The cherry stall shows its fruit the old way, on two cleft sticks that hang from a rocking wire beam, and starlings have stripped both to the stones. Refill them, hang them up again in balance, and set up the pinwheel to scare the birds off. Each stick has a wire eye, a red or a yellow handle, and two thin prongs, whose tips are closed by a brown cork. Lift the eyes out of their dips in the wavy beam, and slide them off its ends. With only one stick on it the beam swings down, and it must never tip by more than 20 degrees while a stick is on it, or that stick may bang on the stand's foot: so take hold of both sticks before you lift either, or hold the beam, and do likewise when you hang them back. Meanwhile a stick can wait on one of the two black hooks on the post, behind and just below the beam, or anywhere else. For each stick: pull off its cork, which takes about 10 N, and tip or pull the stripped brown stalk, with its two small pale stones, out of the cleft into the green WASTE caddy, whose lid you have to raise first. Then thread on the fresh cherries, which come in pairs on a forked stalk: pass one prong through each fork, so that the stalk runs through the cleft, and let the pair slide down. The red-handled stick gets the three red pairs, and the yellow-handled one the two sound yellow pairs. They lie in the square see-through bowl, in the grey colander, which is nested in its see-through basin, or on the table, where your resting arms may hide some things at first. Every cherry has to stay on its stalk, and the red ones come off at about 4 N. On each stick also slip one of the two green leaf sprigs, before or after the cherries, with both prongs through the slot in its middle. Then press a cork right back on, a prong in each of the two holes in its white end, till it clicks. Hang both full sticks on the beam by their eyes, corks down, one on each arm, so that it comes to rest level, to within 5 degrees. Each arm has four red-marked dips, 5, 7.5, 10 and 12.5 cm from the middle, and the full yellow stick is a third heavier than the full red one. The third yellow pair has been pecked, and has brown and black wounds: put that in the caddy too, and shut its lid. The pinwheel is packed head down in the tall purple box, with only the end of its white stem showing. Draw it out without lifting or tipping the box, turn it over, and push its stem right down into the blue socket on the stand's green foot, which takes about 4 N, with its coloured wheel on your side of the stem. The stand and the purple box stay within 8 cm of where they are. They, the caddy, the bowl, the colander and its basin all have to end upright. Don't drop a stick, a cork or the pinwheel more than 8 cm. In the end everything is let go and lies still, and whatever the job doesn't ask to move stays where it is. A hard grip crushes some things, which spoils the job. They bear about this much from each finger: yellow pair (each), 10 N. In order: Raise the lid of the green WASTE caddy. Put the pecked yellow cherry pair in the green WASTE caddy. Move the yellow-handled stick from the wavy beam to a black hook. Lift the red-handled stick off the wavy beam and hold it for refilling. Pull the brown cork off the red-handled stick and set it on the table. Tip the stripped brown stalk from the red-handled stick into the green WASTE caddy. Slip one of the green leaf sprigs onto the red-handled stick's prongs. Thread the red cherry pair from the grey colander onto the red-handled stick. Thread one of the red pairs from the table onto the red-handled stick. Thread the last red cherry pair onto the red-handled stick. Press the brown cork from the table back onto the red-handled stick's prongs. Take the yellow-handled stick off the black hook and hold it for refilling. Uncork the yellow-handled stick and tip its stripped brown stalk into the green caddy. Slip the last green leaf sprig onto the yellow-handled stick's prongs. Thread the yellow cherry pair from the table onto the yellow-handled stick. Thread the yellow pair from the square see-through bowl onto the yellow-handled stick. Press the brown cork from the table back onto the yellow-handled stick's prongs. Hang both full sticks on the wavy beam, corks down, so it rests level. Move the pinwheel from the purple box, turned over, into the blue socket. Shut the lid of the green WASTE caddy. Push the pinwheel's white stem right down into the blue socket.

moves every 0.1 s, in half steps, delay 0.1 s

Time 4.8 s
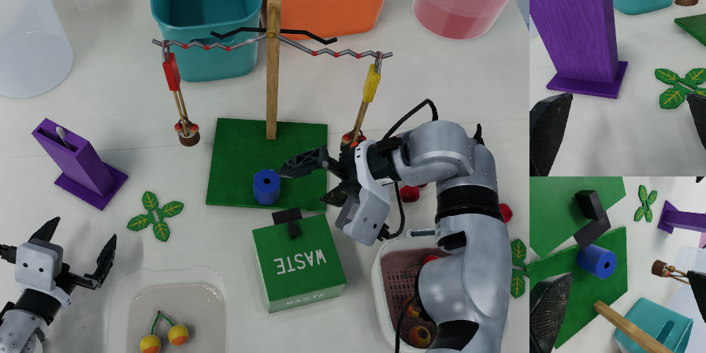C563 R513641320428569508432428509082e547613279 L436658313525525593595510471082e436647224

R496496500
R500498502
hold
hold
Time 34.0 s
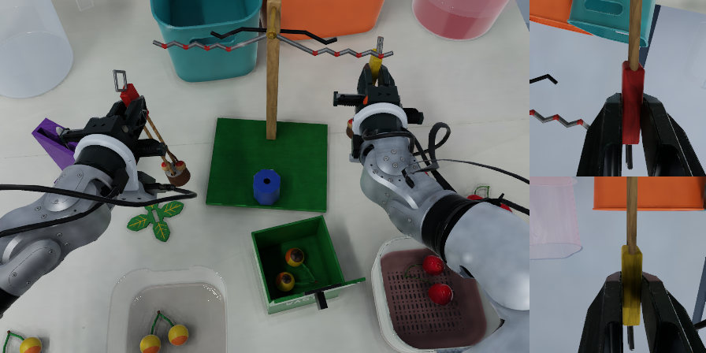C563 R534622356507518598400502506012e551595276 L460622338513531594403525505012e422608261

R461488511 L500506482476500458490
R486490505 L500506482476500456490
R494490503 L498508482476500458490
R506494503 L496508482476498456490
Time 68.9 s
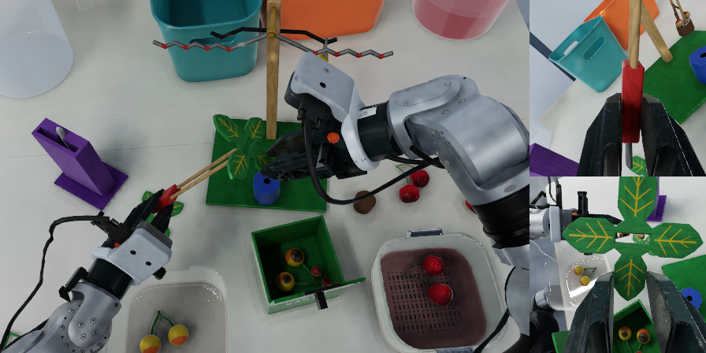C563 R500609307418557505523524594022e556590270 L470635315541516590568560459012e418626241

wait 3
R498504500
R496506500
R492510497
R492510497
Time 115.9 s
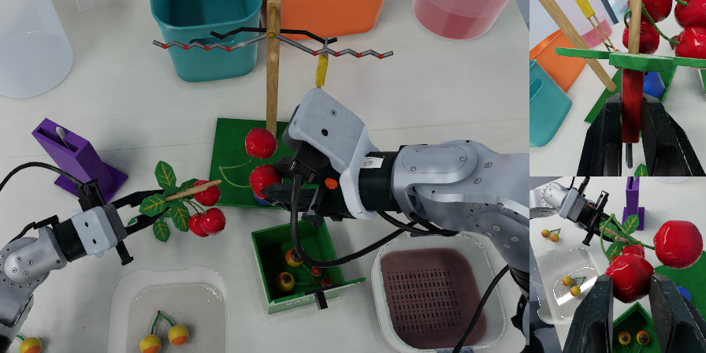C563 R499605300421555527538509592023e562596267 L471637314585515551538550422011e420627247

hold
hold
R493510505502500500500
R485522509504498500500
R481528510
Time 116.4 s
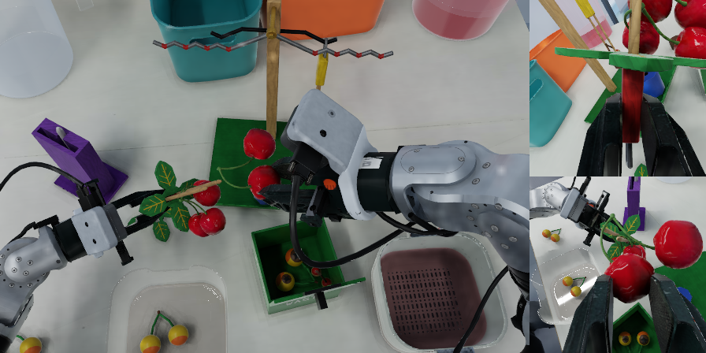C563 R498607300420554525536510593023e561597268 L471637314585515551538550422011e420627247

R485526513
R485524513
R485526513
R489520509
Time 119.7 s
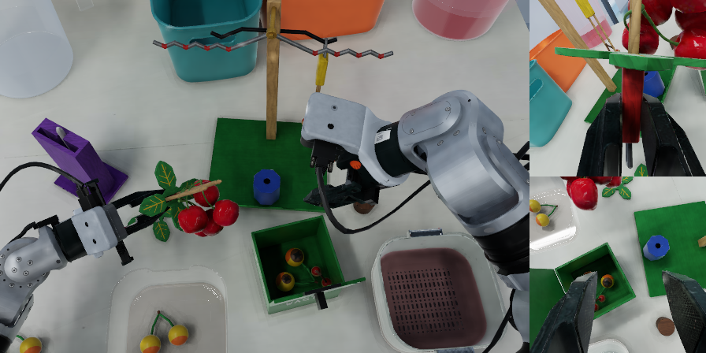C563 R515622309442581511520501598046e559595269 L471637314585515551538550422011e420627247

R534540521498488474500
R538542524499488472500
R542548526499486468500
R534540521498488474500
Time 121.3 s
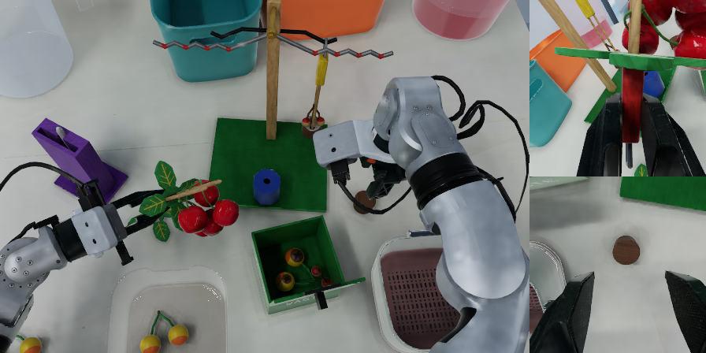C563 R539651323495600497491502600051e546602280 L471637314585515551538550422011e420627247

R509530507501498492500
R509524507501498494500e488500505
R510518505501500494500e492496503
R506516503
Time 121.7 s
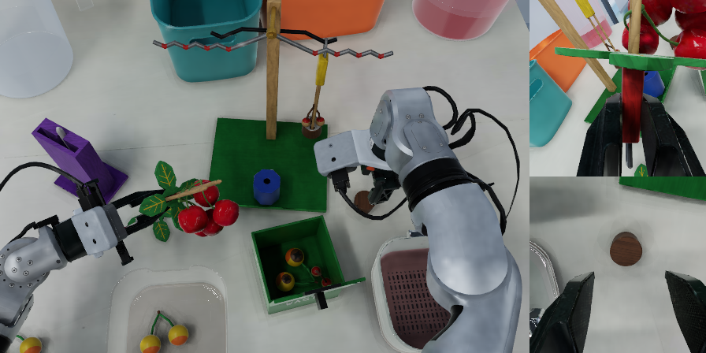C563 R540656324499600497489503599051e544604281 L471637314585515551538550422011e420627247

R506512503
R506514505502500496500
R506514503
R504508502
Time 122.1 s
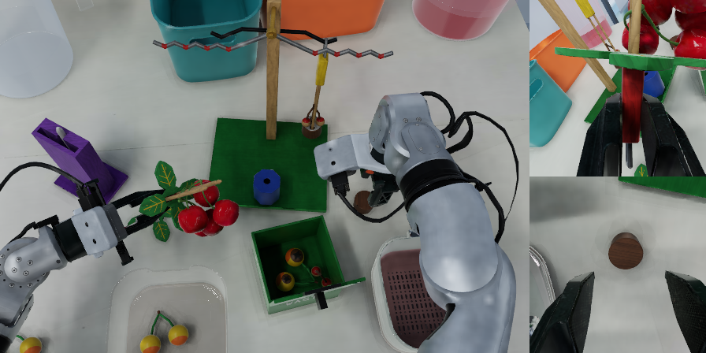C563 R541659324499600497489503599051e543604281 L471637314585515551538550422011e420627247

R506502503
R504500502
R504500502
R504500502
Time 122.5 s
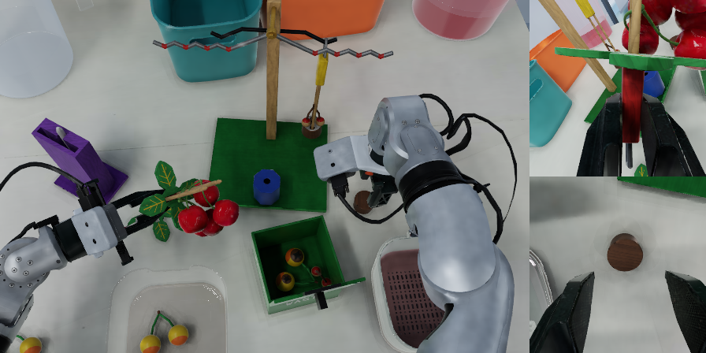C563 R541659324499600498489502599051e543605281 L471637314585515551538550422011e420627247

R506500501
R504498500
hold
hold
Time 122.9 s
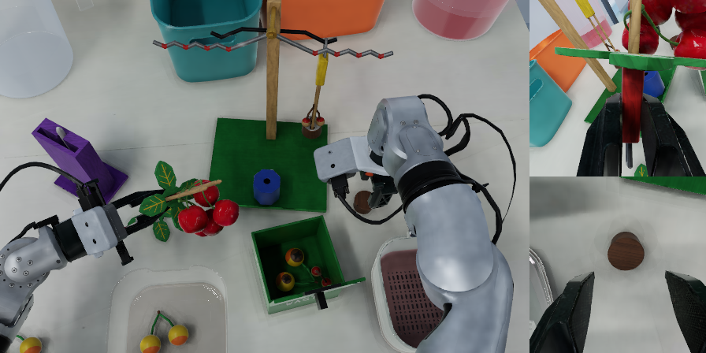C563 R541659324501600497489503599051e543605281 L471637314585515551538550422011e420627247

R500496502
hold
hold
hold
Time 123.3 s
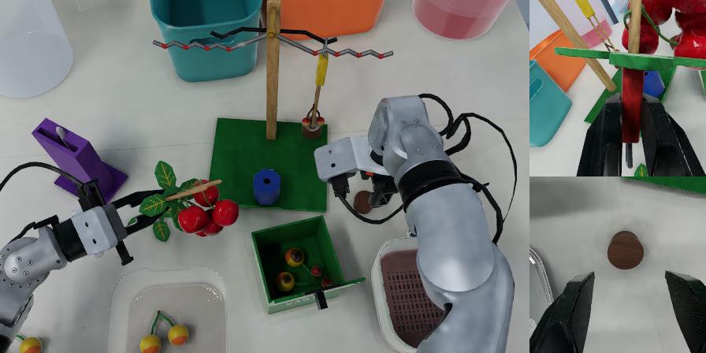C563 R541659324501600497489503599051e543606281 L471637314585515551538550422011e420627247

hold
R496528498
R494558495
R495568493
R496558496
R500532500500500500461
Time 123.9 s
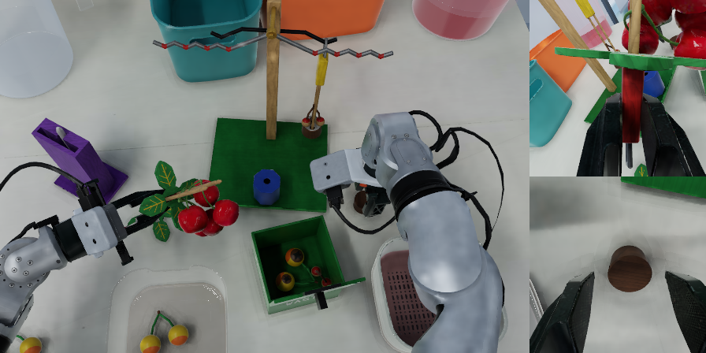C563 R540668324501600498489502599051e542609281 L471637314585515551538550422011e420627247

R500516500500500500461
R500506500498500500475
R500506496498498500481
R500504496498500500482
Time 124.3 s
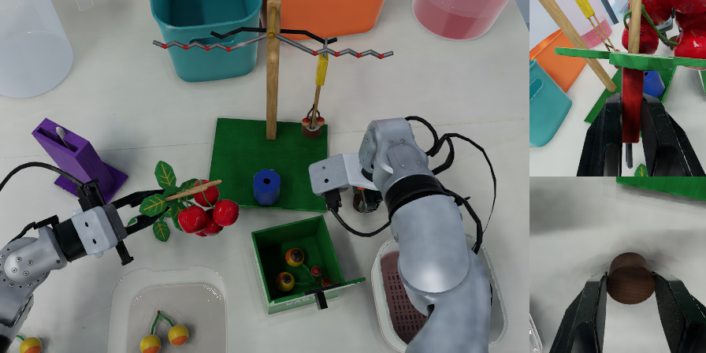C563 R540670324501600499489501599032e541611282 L471637314585515551538550422011e420627247

R501506494498500500481
R500456496
R498406498
R485378491506488503490
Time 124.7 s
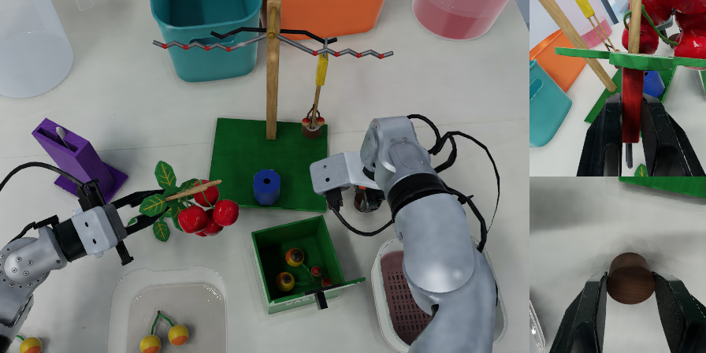C563 R541662324501600499490501599032e543607280 L471637314585515551538550422011e420627247

R466386481510474505490
R453410470513464507490
R439428468515458507490
R437434468519456510490
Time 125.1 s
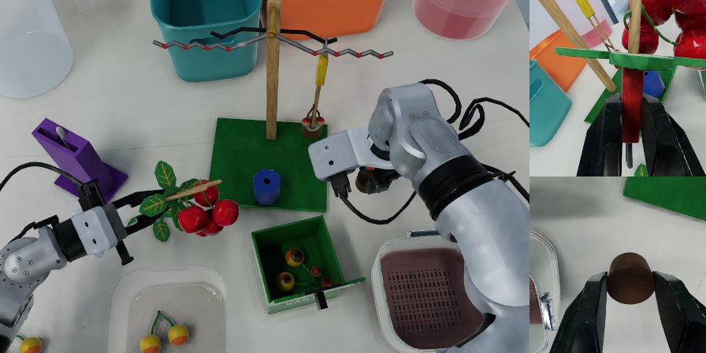C563 R535645321496600505473494596032e551595276 L471637314585515551538550422011e420627247

R434432472521454512490
R434430474523454512490
R432428474523454512490
R434426474525454512490
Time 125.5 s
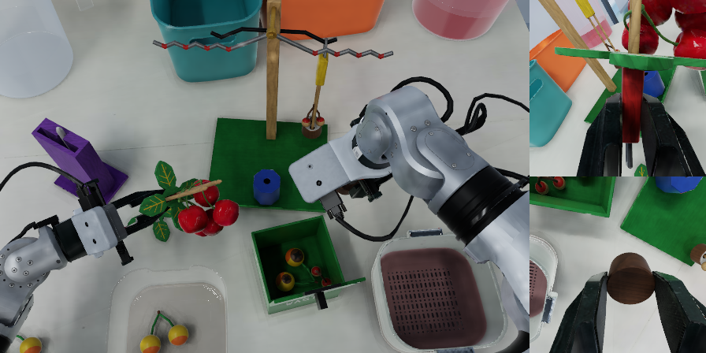C563 R526634316488598515451481585032e555589271 L471637314585515551538550422011e420627247

R434426474525454512490
R434426472523454512490
R434424472523454514490
R436424470523456514490
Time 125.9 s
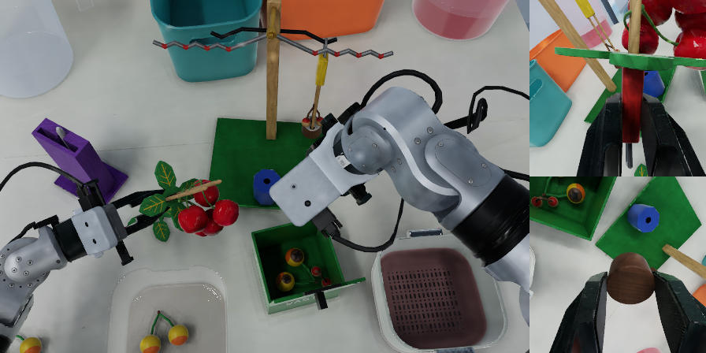C563 R516623313477594523433467567032e556586269 L471637314585515551538550422011e420627247

R436424470523456514490
R437424468523456512490
R437424468523454512490
R439424468523454512490
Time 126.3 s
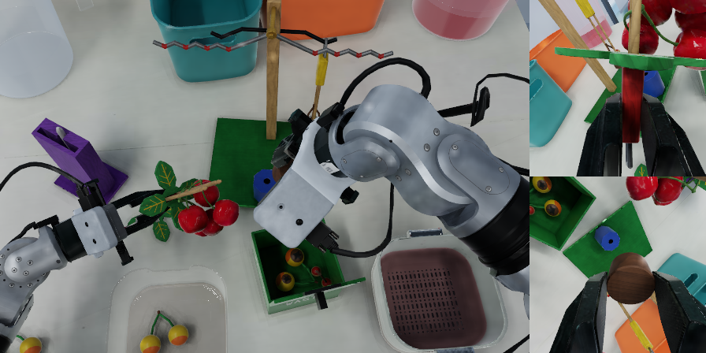C563 R506611309464589527422455543032e555583268 L471637314585515551538550422011e420627247

R439424468523454514490e482476500
R450450479515468511490e484480501
R465478489509480507490
R476502498502490504490
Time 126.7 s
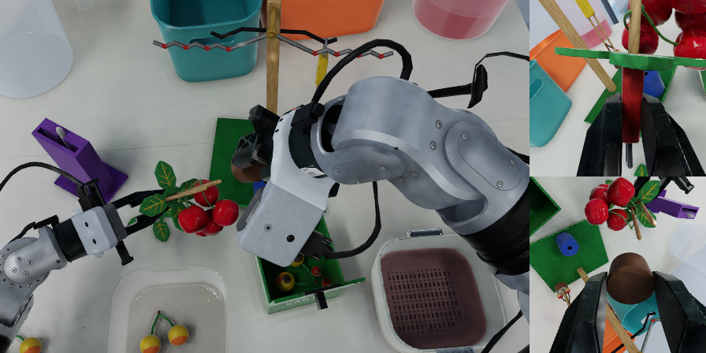C563 R498602306454584527417448521032e553580268 L471637314585515551538550422011e420627247

R478500498504492504490
R478500500504492502490
R480500502504492502490
R484500501504494502490
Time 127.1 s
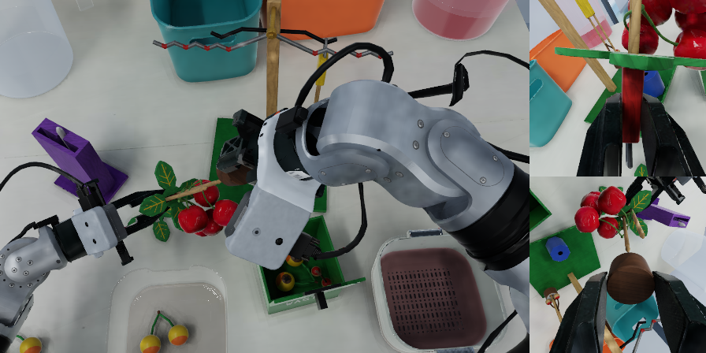C563 R494603306451583526417447516032e552580269 L471637314585515551538550422011e420627247

R490498501
R494498501
R496498502
R496498500
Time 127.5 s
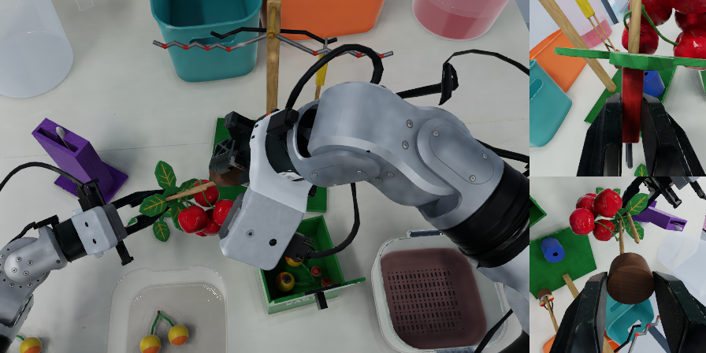C563 R493603306451583526417446515032e551580269 L471637314585515551538550422012e420627247

R496498500
R496498500
R498496500
R498496500
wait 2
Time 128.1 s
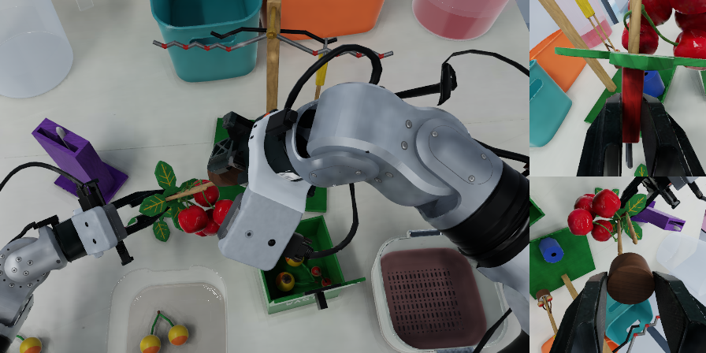C563 R493603306450582526418445515032e551580269 L471637314585515551538550422012e420627247

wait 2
R498504496
R495506489
R493508485
R495506486
R497502490
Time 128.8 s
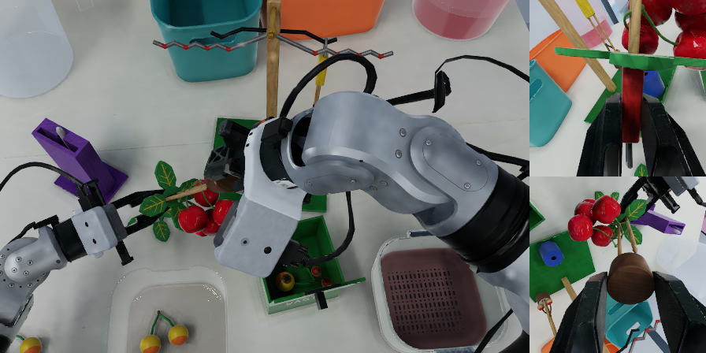C563 R492604304450583526417446515032e551580269 L471637314585515551538550422012e420627247

R498500496
hold
hold
hold
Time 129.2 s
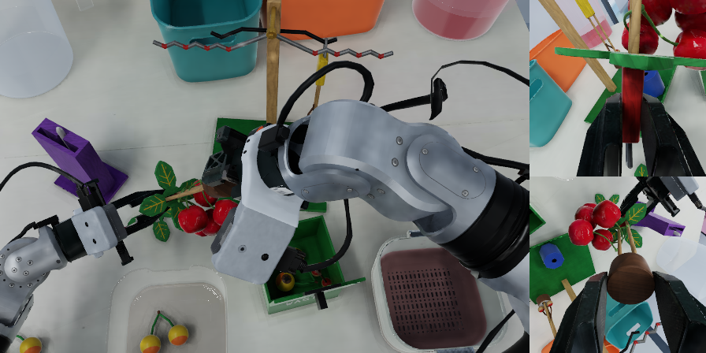C563 R492604303450583526418445515032e551580269 L471637314585515551538550422012e420627247

R498502502
R496508504
R496510504
R494516503
R494518503
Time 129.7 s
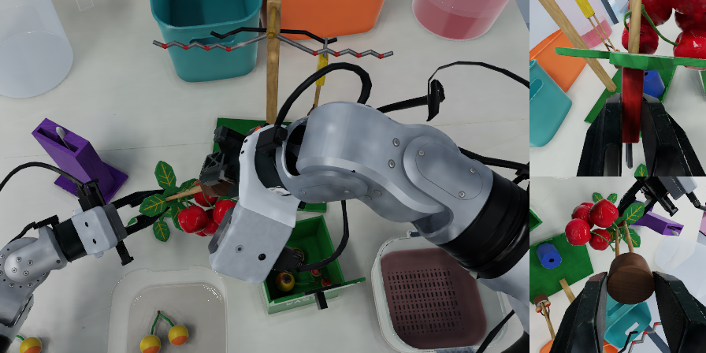C563 R491605304449582527418445514032e551580269 L471637314585515551538550422012e420627247

R494516503
R496512504
R498506502
R500504502
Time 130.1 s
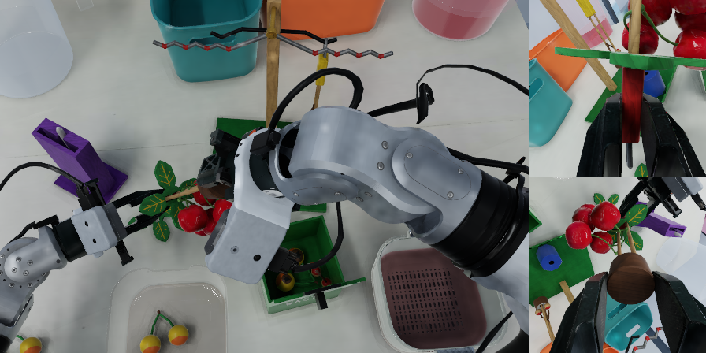C563 R490606304450582527418445514032e551580270 L471637314585515551538550422011e420627247

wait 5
R496506502
R494512503
R494510503
R494512503
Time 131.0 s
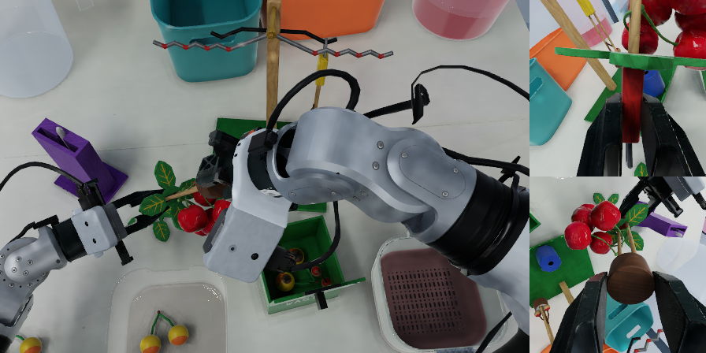C563 R490607305450582527418445515032e550581270 L471638315585515551538550422011e420627247

R492514503 L502496498
R492514501 L502496496
R492516501 L504494496
R490516501 L504494496
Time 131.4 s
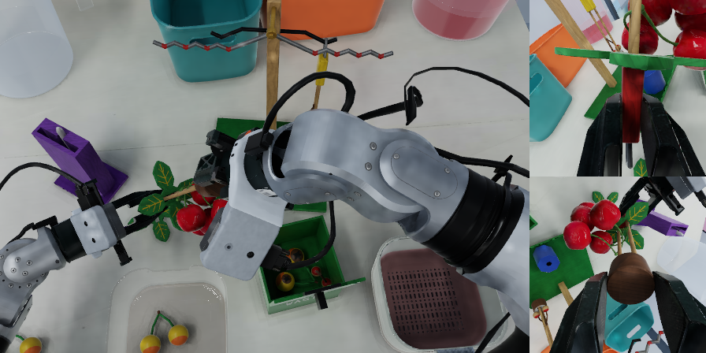C563 R489609306450582527418445515032e550581271 L470638315584516552538549422011e420627247

R492516501 L506494499
R492514499 L506492497
R494512497 L508490497
R494512495 L508490497
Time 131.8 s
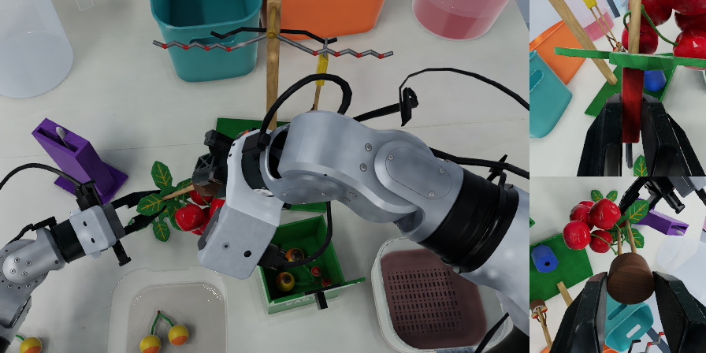C563 R488609306450582528418445515032e550581271 L469639315583517553539549422011e420627247

R494510495 L508490497
R496510496 L508490497
R498508498 L504494498
R496508498 L504494498
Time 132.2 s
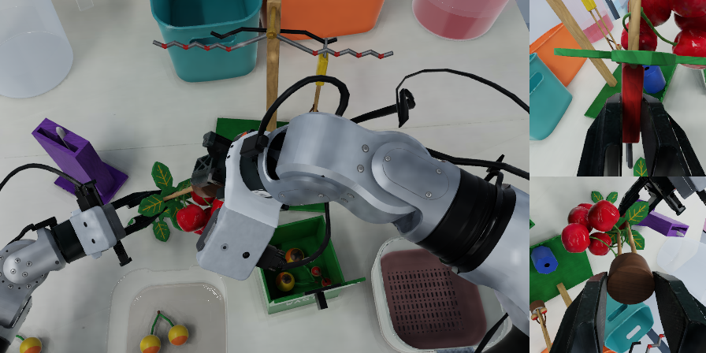C563 R488610306450582528418445515032e550581271 L470639315584516552539549422011e420627247

R496508498 L504494498
R496508498 L504494500
R498508498 L504494500
R498508498 L504496500
R496508498 L502496500
R496508498 L502494500
R496508498 L502494500
R496508498 L502494500
R496508498 L502494500
R500502496 L502494500
R505494492 L502494500
R509488491 L502496500
R511486489
R507490495
R506496499 L494506501
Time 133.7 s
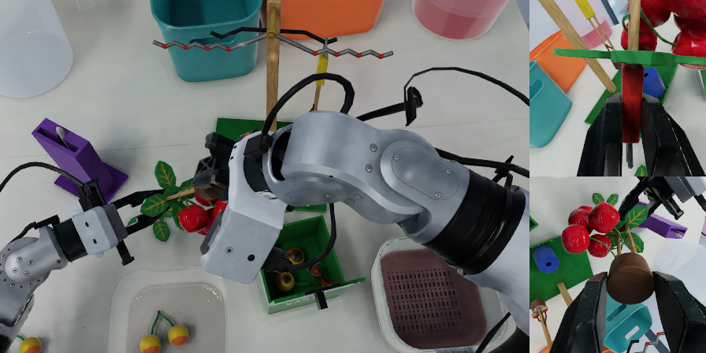C563 R489608304450582527418445513032e550581270 L471637314585514550537551422011e420627247

R504498500 L492508503
L494506503
L494506503
L494506501
L494506501
L494506501
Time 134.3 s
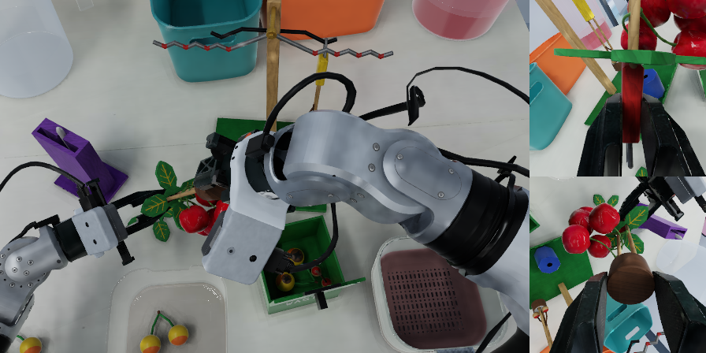C563 R489608304450582526417445514032e550581270 L471637314586514550537551422011e420627247

L496506502
L496506502
L496506502
L496506502
L496506502
L498506502
L498504502
L498504502
L498504500
L498504500
L498504500
L498504500
L498504500
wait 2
R500500500500498498520
R500498500500498498520
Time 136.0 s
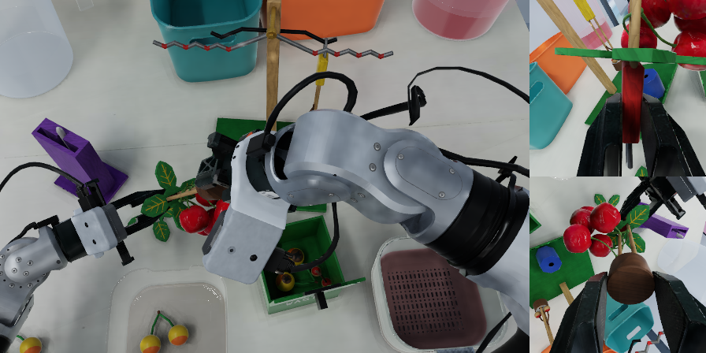C563 R490608305450583526417446515035e550581270 L471637314585514551538550422011e420627247

R498500500500498500515
R493502493 L508488499
R495504493 L508488499
R494504495 L508490499
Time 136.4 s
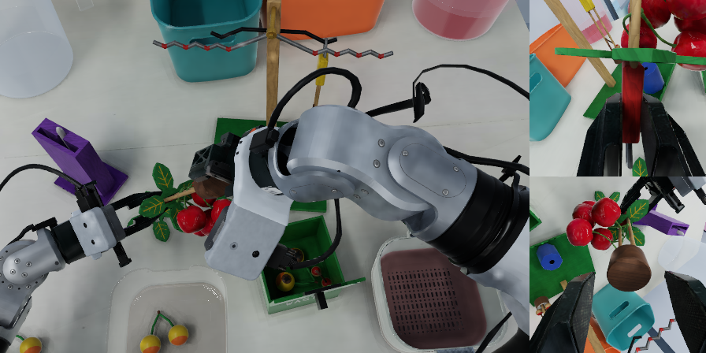C563 R490607305450583527417446515050e551581270 L470638314584516551538550422011e420627247

R496502498 L506494499
R521478494 L504496500
R543454490
R551456495
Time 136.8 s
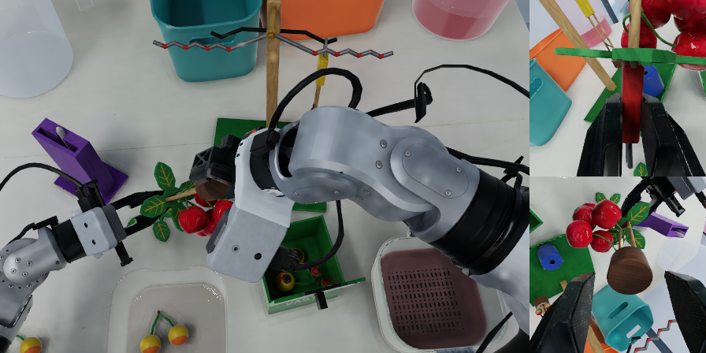C563 R493604304450583527417446514050e551581269 L471637314585515551537550422011e420627247

R538474499
R530492503
R524496504
R522498504
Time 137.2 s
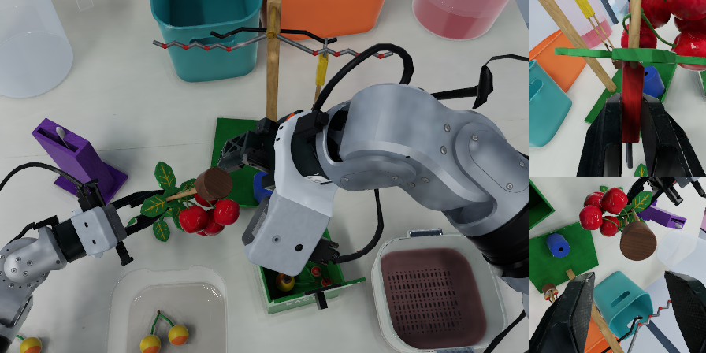C563 R499600305450582527417445514050e554580267 L471637314585515551538550422011e420627247

R518498504
R520500504
R518500504
R516500503
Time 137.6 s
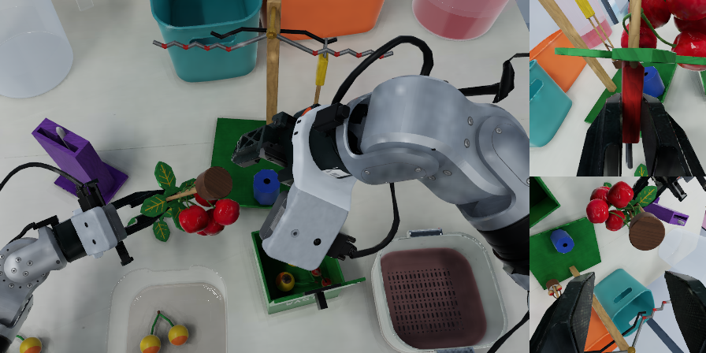C563 R502600305450582527417445513050e555581266 L471637314585515551538550422011e420627247

R510500503
R506502501e501492494
R502504500e501492494
R502506500
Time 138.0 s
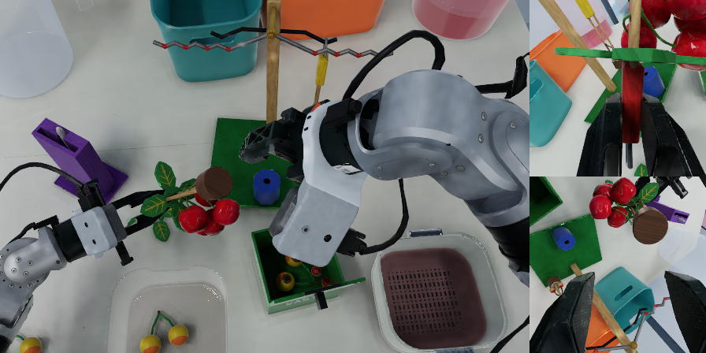C563 R503599305450582528417445513050e555581266 L471637314585515551538550422011e420627247

R502510500
R502506500
R502504500
hold
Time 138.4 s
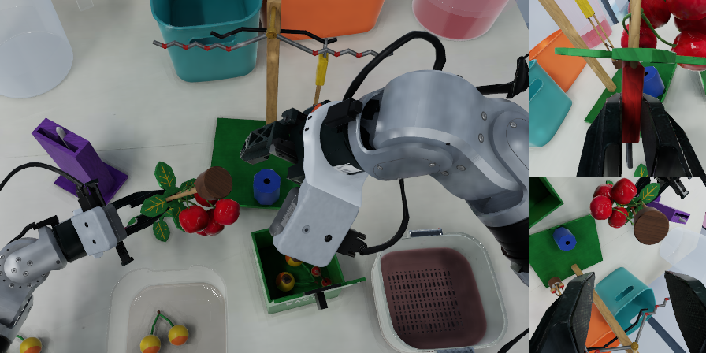C563 R503599306450582527417445514050e555580265 L471637314585515551538550422011e420627247

hold
hold
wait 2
R511510513512500495500 L473488508503500506490
R520518526525498490500 L448474515507500513490
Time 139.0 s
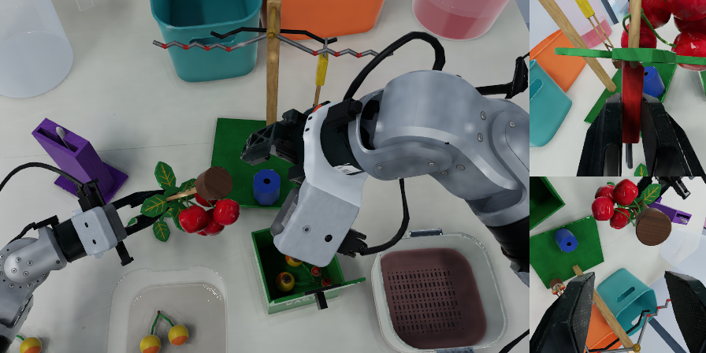C563 R503600306449582527418445513050e556581265 L471637314585516550536551422011e420626248

R524522528529498489500 L440470519507498511490
R525526532533496487500 L458472520514498517490
R531528537537496485500 L476478520520500528490
R534532543544496482500 L484482523525500538490
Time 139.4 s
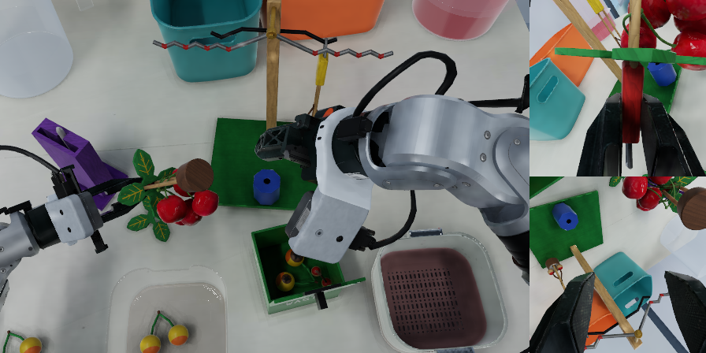C563 R508604312454578541415448503050e559583263 L464633318583521551530560426011e419623250

R534532543546496482500 L488486523524500540490
R534532543548496482500 L492490521522498540490
R534528543548494482500 L494492522522498542490
R532524545548494482500 L494492522522500542490
